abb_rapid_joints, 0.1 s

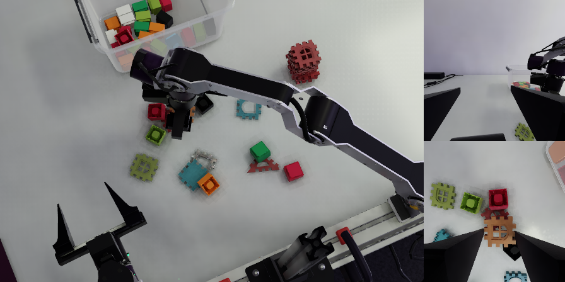R joints 44 150 135 -72 0 -15, 369 62 43, 3 4 -100, 85 -52 1, 52. L joints 4 1 1 -4 1 1, 239 304 196, 100 5 -7, 5 -100 -2, 88. Camera -57 186 1381, 24 -11 -96, -41 -91 0
T_ROB_R: MoveAbsJ [43.8,149.6,134.8,-71.5,-0.2,-14.7], vmax, fine, tool0;
T_ROB_R: g_MoveTo 51.5;
T_ROB_L: MoveAbsJ [4.1,1.0,0.9,-3.6,0.7,0.9], vmax, fine, tool0;
T_ROB_L: g_MoveTo 87.8;

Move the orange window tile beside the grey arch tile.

T_ROB_R: MoveAbsJ [43.9,148.2,135.8,-72.2,-0.2,-14.6], vmax, fine, tool0;
T_ROB_R: g_MoveTo 34.2;
